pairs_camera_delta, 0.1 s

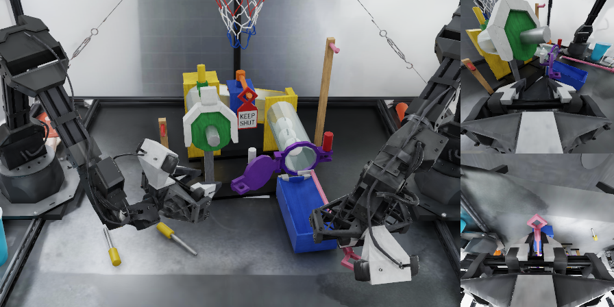R 200 154 824, -3 56 82, -99 9 -10, 14. L -47 50 949, 65 -27 71, 74 40 -54, 50. Camera 729, 0 -81 -59

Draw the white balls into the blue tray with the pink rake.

R: position x=-4 y=-12 z=-6 rotation rx=-1.2 ry=-0.5 rz=+0.9 grip=-14 | L: position x=+0 y=+0 z=+0 grip=+1
